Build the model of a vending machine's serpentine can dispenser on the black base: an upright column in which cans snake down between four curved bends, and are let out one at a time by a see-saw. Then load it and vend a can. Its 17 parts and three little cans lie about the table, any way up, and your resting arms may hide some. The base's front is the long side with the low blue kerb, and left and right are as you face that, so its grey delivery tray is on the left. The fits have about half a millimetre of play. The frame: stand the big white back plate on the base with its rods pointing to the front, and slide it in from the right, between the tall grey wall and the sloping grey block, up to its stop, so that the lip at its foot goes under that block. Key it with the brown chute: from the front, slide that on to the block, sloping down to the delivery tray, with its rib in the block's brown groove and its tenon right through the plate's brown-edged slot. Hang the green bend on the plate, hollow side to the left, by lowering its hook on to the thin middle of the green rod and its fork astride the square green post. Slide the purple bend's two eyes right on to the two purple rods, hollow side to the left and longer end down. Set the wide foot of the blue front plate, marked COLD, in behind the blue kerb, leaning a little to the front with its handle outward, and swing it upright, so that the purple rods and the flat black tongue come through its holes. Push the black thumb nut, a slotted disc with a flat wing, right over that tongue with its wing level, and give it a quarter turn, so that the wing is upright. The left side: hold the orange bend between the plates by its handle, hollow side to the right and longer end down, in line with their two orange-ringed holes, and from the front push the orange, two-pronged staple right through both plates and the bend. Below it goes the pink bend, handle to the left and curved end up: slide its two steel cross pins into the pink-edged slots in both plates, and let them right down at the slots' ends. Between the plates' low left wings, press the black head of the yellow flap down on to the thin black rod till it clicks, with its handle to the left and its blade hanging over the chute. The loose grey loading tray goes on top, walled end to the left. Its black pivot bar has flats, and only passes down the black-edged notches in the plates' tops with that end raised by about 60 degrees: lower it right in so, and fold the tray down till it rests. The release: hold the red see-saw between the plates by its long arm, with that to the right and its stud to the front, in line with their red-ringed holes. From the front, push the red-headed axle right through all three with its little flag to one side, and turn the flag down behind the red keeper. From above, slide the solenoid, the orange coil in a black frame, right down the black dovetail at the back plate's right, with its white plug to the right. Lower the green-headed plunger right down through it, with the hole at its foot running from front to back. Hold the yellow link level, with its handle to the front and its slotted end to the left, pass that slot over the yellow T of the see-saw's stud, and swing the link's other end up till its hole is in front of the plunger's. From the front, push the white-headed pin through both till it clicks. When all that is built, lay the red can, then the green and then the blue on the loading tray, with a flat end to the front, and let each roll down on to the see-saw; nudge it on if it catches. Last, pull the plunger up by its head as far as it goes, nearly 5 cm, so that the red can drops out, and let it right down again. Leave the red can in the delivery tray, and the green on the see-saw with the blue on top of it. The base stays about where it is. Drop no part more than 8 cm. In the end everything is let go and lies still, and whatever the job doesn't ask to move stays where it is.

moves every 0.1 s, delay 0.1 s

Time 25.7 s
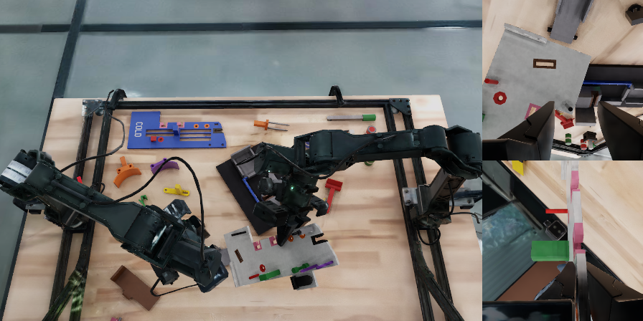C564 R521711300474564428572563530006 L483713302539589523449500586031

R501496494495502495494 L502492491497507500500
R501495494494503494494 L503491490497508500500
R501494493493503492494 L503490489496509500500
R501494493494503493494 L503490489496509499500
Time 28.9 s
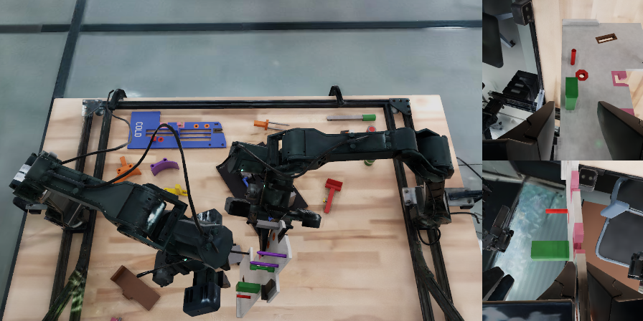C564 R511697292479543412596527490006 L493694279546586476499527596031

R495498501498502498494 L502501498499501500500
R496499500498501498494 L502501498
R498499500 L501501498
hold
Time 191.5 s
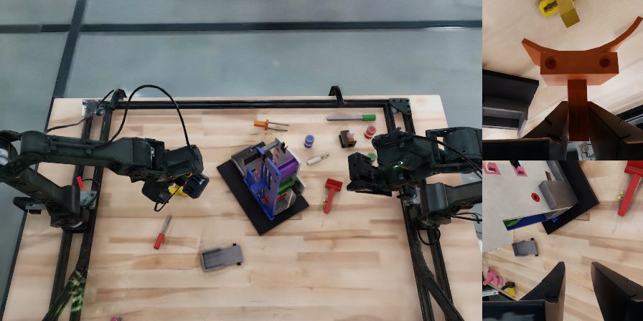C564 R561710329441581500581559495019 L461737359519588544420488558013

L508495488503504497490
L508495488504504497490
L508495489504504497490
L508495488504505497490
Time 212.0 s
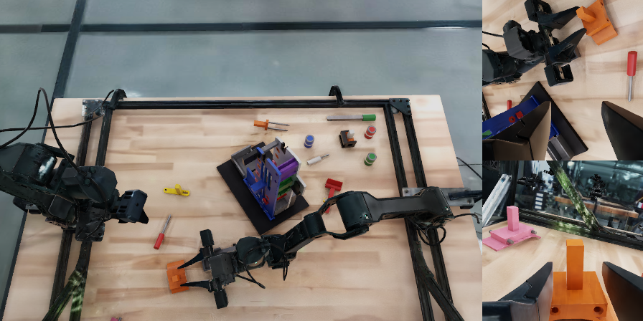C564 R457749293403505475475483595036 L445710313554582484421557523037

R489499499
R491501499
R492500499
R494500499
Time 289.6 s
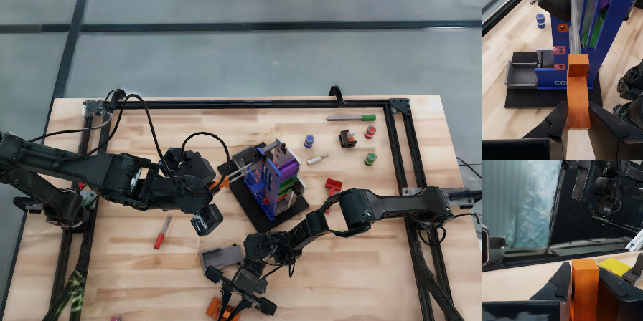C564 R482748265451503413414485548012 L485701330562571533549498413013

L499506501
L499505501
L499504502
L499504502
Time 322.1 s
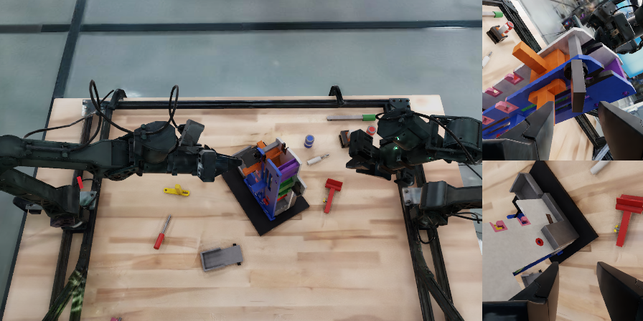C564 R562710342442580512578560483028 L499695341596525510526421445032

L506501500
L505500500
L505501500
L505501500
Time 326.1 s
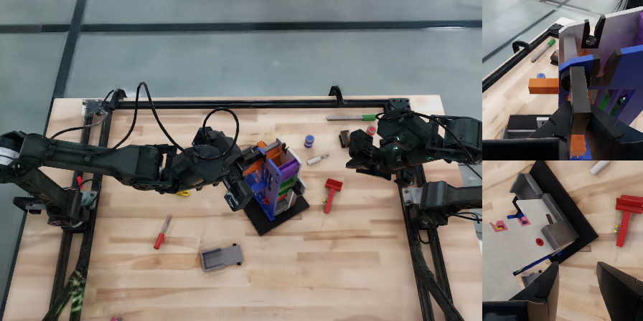C564 R562710342442580512578560483028 L505697344577549541547498412009

hold
hold
hold
hold
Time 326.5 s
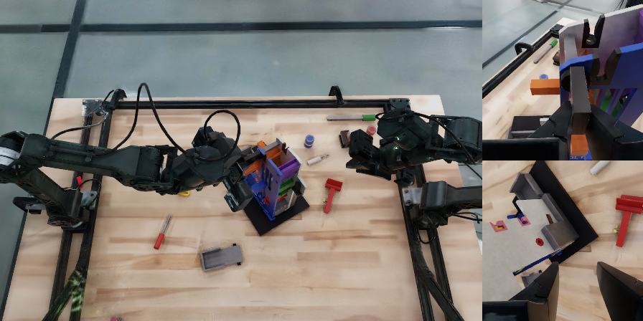C564 R562710342442580512578560483028 L504697344577549541548500412009

L499500501
L499501502
L500501502
hold
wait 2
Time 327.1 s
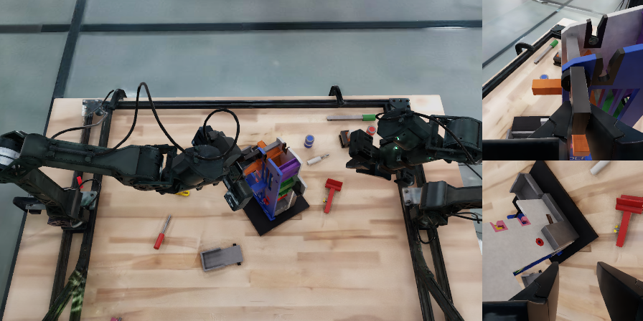C564 R562710342442580512578560483028 L504697345577548542548499412009

L499500500500500501517
L499501500500500501517
L500499500500500500514
hold
hold
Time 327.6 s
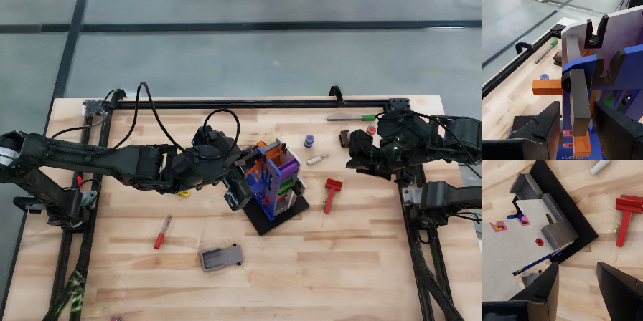C564 R562710342442580512578560483028 L504697345577549542548499412024

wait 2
L495497497
L491495494
L490494495
L490494495502500500500
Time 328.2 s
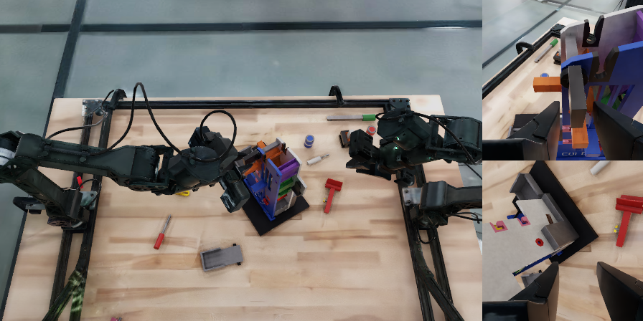C564 R562710342442580512578560483028 L502696343577549541547500412024

L489493494503500500500
L489494493504501501500
L491494495504501501500
L494496497
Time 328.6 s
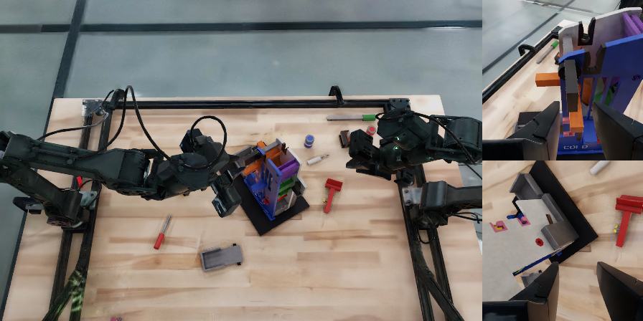C564 R562710342442580512578560483028 L498693341577547543547503412024

L498498497509502501509
L500499497515504502509
L500500497519504503505
L500499497519503503500
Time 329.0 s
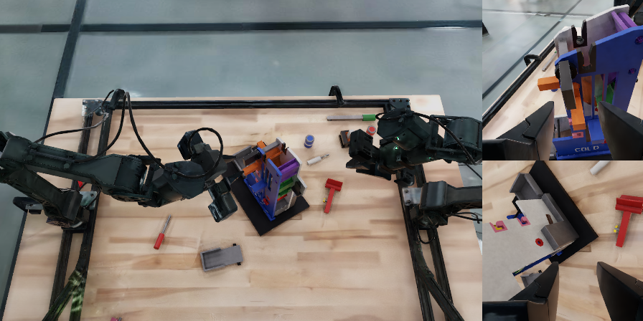C564 R562710342442580512578560483028 L498692340578543546543518411032

L500500497519502503500
L500501497519502504500
L498501497519502505500
L497501497519501505500
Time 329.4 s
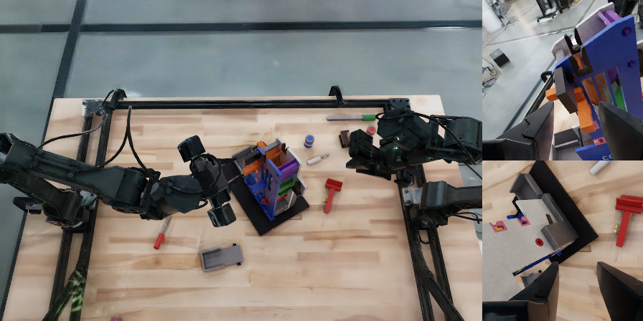C564 R562710342442580512578560483028 L498692339578533553538542418033

L496501497518500505500
L496501497517500505500
L497501498512500503500
L497502498509499503500
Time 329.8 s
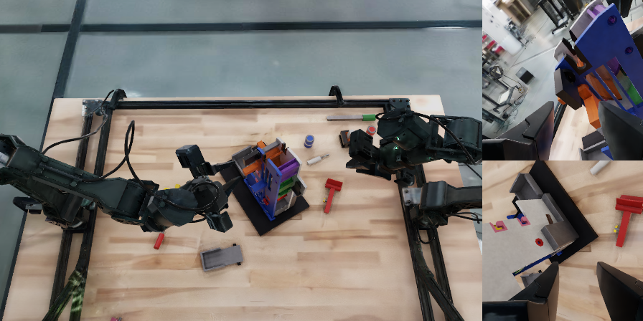C564 R562710342442580512578560483028 L496691338577525559533563430033

L496502498509499503500
L495501498510499504500
L496501499509499504500
L499501501506499502500
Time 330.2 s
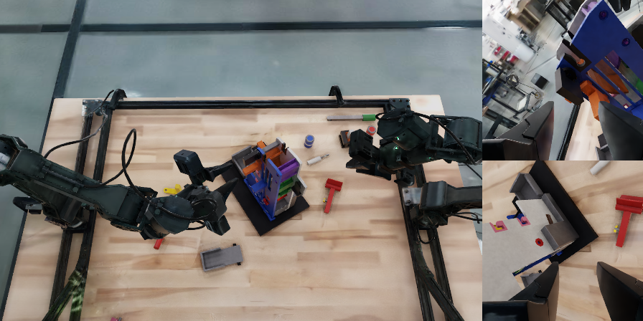C564 R562710342442580512578560483028 L495691337576520562530573439033

L502502503503500501500
L503502504502500501500
L503502504503500501500
L503502504503499501500
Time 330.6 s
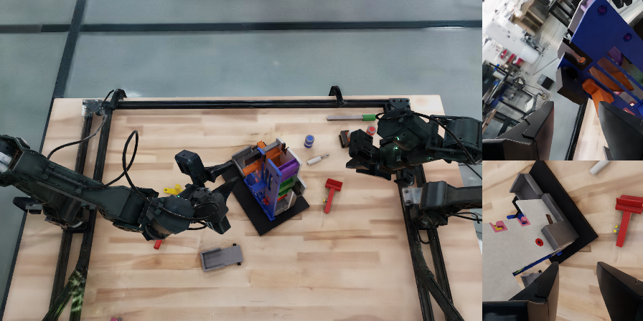C564 R562710342442580512578560483028 L495692338575519563529576443033

L503501504503499501500
L502500503
hold
hold
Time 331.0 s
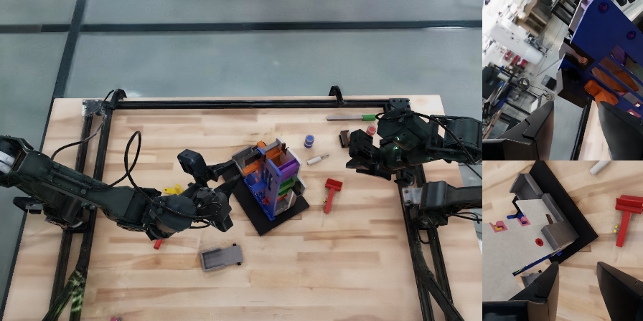C564 R562710342442580512578560483028 L496692339575517564529579445033

hold
hold
L503501503
L506502505500499501500
L507501506
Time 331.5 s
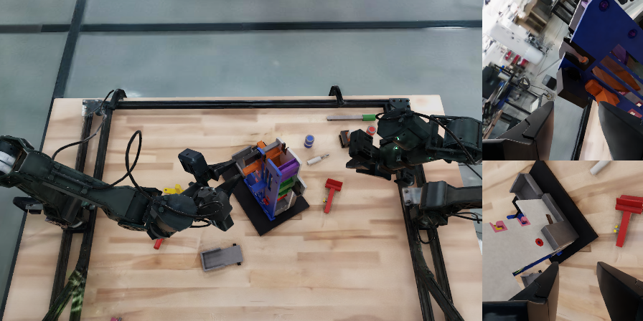C564 R562710342442580512578560483028 L497692340574518565529579445033

L506500505
L505500506500499500500
L505500505
L504500504
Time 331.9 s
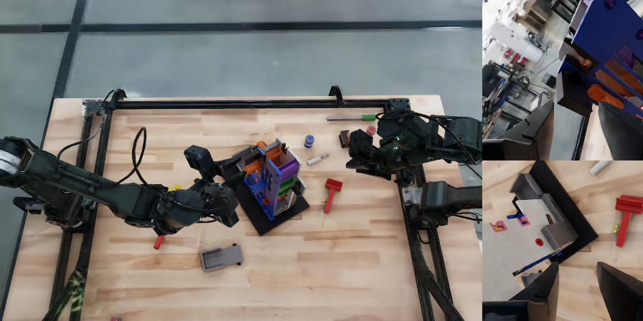C564 R562710342442580512578560483028 L499693342573518565529579446033

L504501504500499500500
L504501503
L504500503
L503500504500499501500
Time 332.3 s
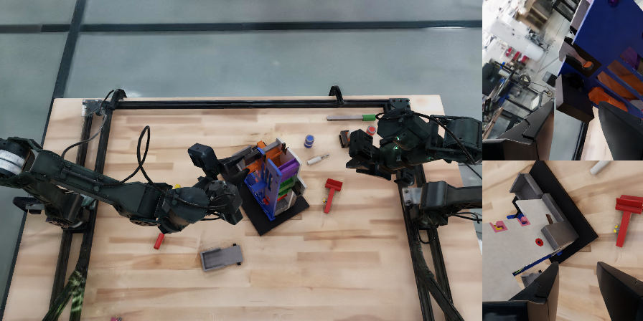C564 R562710342442580512578560483028 L501693343573518566530579446033

L503500504
L503500503
L503500503
L504500503501499500500
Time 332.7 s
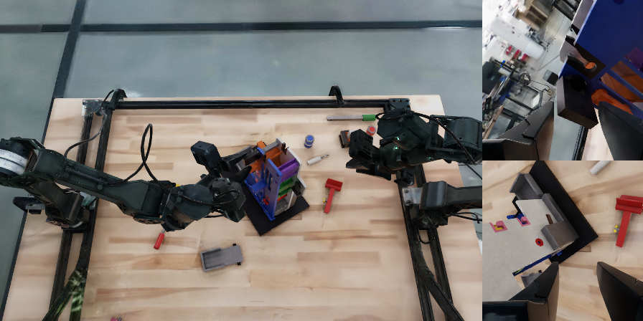C564 R562710342442580512578560483028 L502693345572519567529579446033

L504501503
L504501504
L502500503
L501499501500499500468
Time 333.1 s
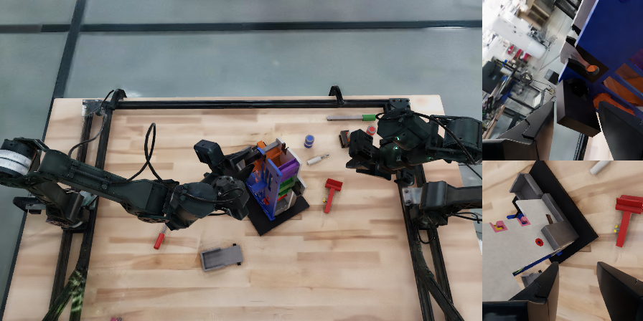C564 R562710342442580512578560483028 L504694346571518568530579447033

L500499500500499500468
L500499500500500500473
L500499500500500500473
L500500501500500500473
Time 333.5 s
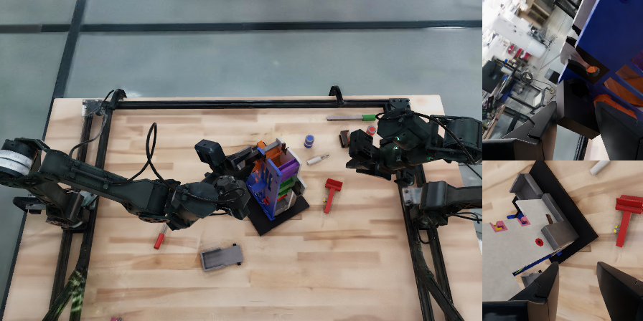C564 R562710342442580512578560483028 L504694346571519568530579447028

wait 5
L500500500499500500514
L500500500500500500510
L500499500500500499508
hold
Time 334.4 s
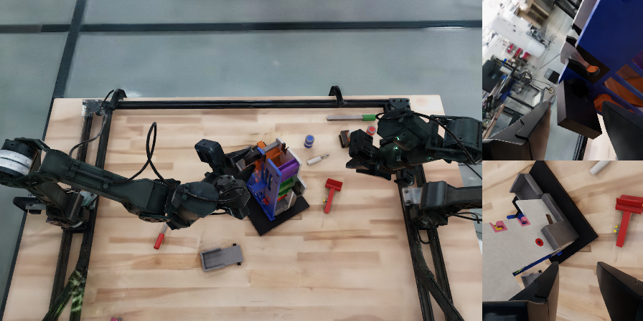C564 R562710342442580512578560483028 L504694346571519568530579447038

hold
hold
L497499497
L494499494
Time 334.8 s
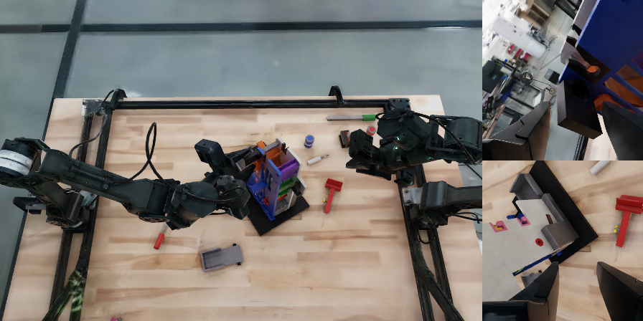C564 R562710342442580512578560483028 L504694346571519568530579447038

L493498493
L494499494
L496499496
L496500496
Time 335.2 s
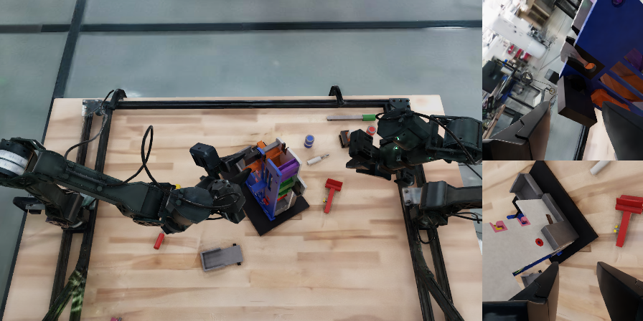C564 R562710342442580512578560483028 L501693344571518568530579447038

L496500495
L496500495499501500500
L497500496
L497500496
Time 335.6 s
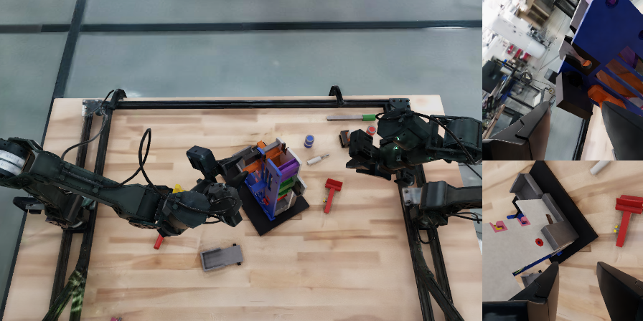C564 R562710342442580512578560483028 L500693342571519567530579446038

L497500496
L497500496
L497500496
L497500496499500500500
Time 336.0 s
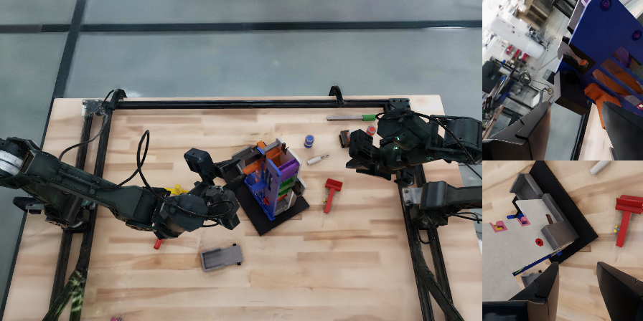C564 R562710342442580512578560483028 L499693341572519567530579446038

L497500496
L497499496
L497499496
L497500497499501500500
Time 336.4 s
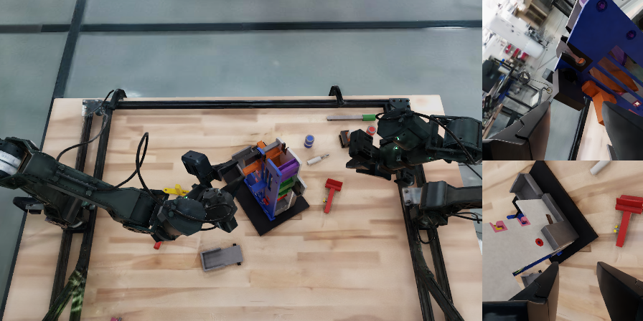C564 R562710342442580512578560483028 L498693339572520567530578445038

L498501498
hold
hold
hold
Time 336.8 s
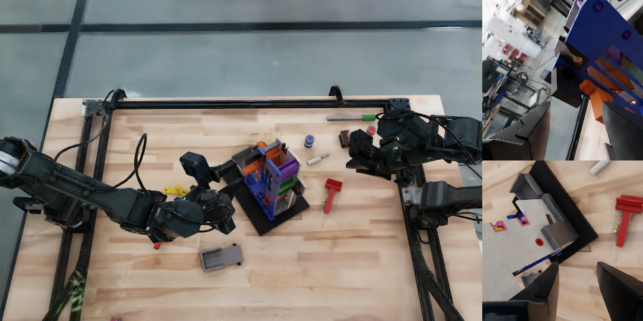C564 R562710342442580512578560483028 L497693338572520566529578445038

L500501500
L502502497498501499500
L503506494496503499500
L505511490493505499500
L506515487491506500500
L507519484489508500500
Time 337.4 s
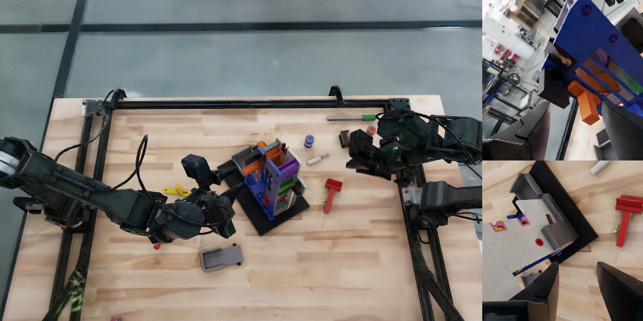C564 R562710342442580512578560483028 L498696335575524562528574438038

L506521481486508500500
L505525478483508501500
L504528475481509502500
L502531473479509503500
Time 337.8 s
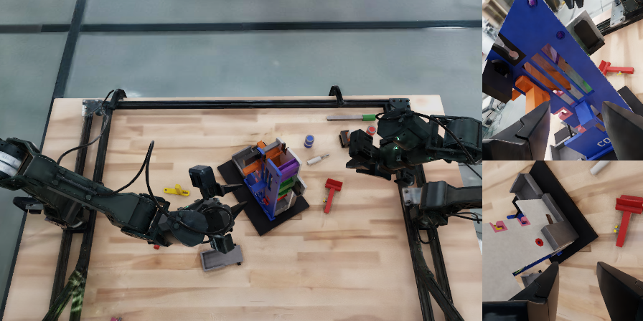C564 R562710342442580512578560483028 L500705327581536547520559422038

L499533470477508505500
L495536468475506507500
L491537467474504509500
L486538467473503511500
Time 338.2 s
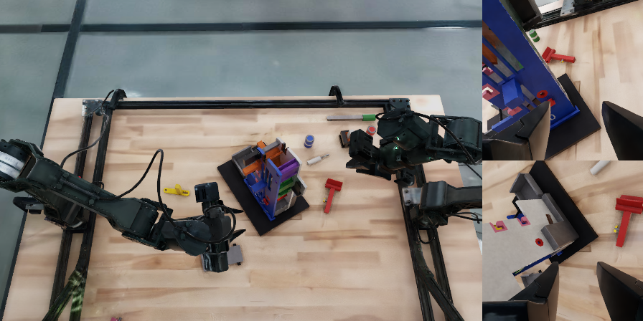C564 R562710342442580512578560483028 L499719315581553525509531405038

L482538466472502513500
L477538465471500516500
L473536466471497518500
L468534467472495521500
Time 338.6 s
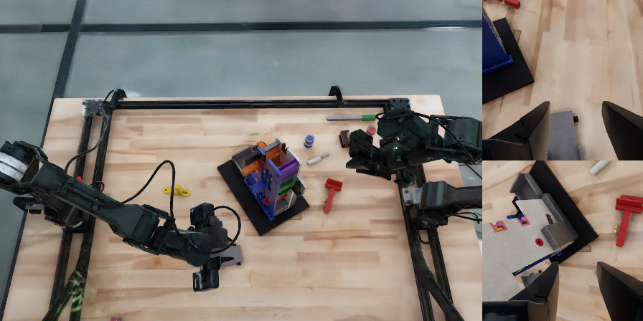C564 R562710342442580512578560483028 L491734300569573500507493401038

L465530468473493523500
L462527469474492525500
L460524470475490526500
L458519472478488528500
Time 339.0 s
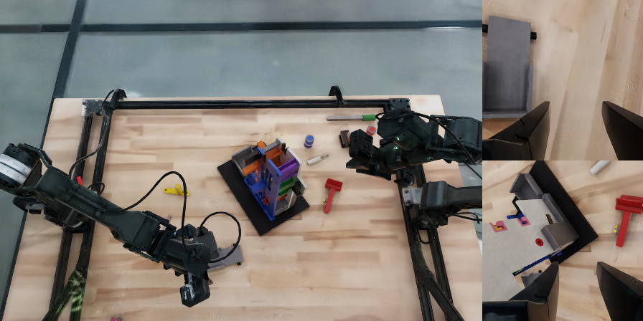C564 R562710342442580512578560483028 L476746287545586477526463411038

L457516475480487529500
L458511477482487529500
L459507479485487529500
L460504481487486530500
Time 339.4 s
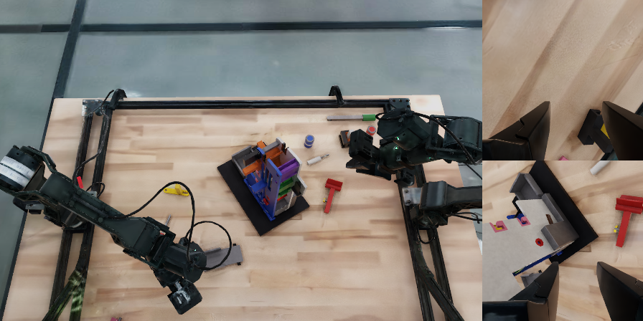C564 R562710342442580512578560483028 L458751276516589458558457431038

L462501484489486529500
L465499485491487528500
L469497487493489526500
L472495489494489525500
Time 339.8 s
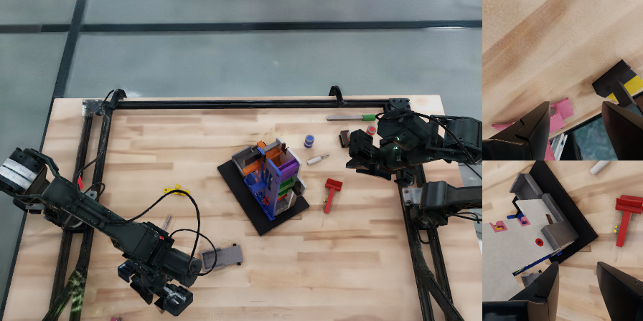C564 R562710342442580512578560483028 L443750269491584446583476450038

L475494491496490522500
L479495493497492520500
L483495494498493517500
L487495495498495513500
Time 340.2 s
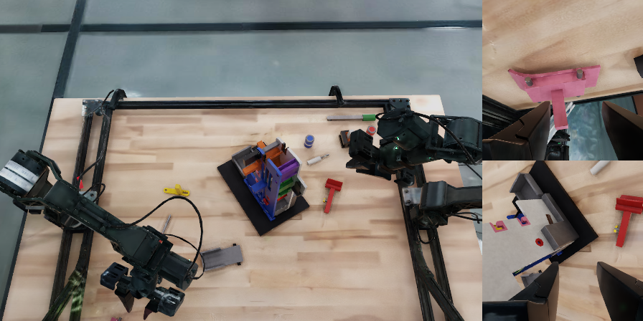C564 R562710342442580512578560483028 L433748266475576440592500462038

L491496496499496509500
L494498498499498506500
L497500499
hold
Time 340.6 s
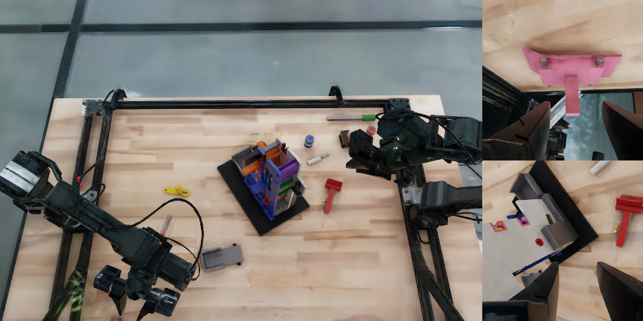C564 R562710342442580512578560483028 L430746264470571437594510466038

hold
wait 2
L499504497
L497506494
L496507493
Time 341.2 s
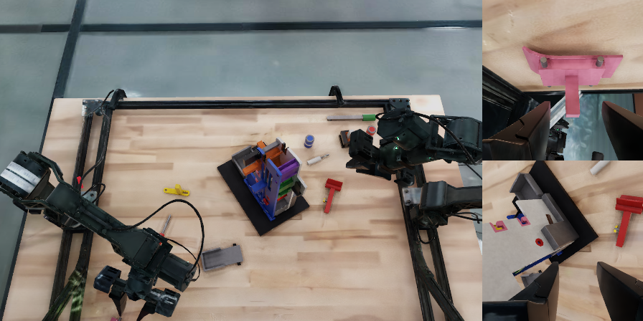C564 R562710342442580512578560483028 L430747263469571437594510466038

L497506493
L497506494
L497506495
L497505496
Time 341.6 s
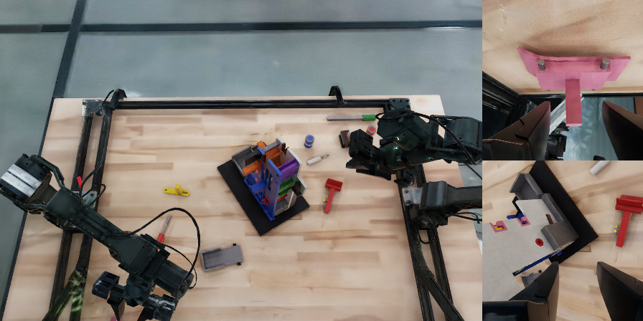C564 R562710342442580512578560483028 L428749261469571437594511466038

L498504496
L498504496500499499500
L498504496
L498504497
